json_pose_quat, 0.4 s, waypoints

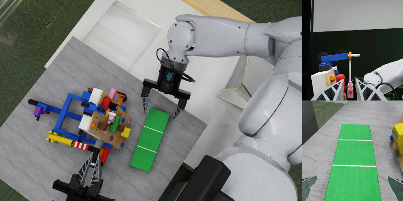R 221 -161 183, -23 83 -50, 96 27 1, 78. L 265 40 410, 28 -93 25, -96 -28 4, 13. Camera 124 22 1240, 13 -19 -97, -83 -56 0
{"right": {"position": [0.221, -0.161, 0.183], "rotation": [0.396, -0.522, -0.692, -0.303], "gripper": 0.078}, "left": {"position": [0.265, 0.040, 0.410], "rotation": [0.482, 0.499, -0.356, 0.626], "gripper": 0.013}}

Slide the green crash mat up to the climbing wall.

{"right": {"position": [0.212, -0.126, 0.149], "rotation": [0.394, -0.526, -0.689, -0.305]}, "left": {"gripper": 0.012}}
